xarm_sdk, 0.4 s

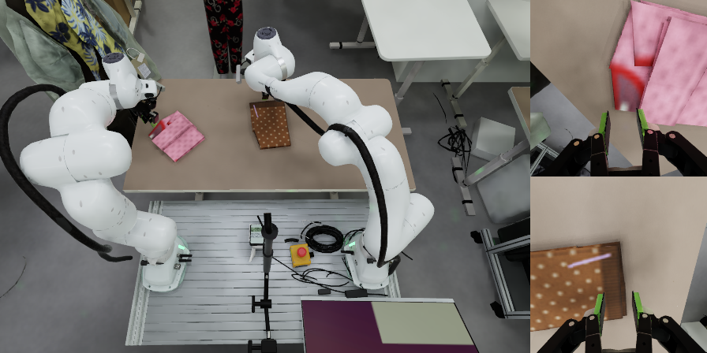R 646 4 83, 9 3 -100, 99 4 9, 40. L 498 491 79, 0 0 -100, -47 -88 0, 39. Camera -258 16 1129, 43 -1 -90, -1 -100 1
right.set_servo_cartesian([645.6, 4.0, 83.1, 174.6, -1.7, 92.3])
right.set_gripper_position(387)
left.set_servo_cartesian([498.4, 491.4, 78.6, 179.8, 0.1, -28.2])
left.set_gripper_position(380)

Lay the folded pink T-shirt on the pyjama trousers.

right.set_servo_cartesian([628.5, -40.3, 109.9, 184.2, -6.7, 83.3])
right.set_gripper_position(380)
left.set_servo_cartesian([515.6, 497.2, 57.1, 179.8, 0.1, -29.0])
left.set_gripper_position(381)
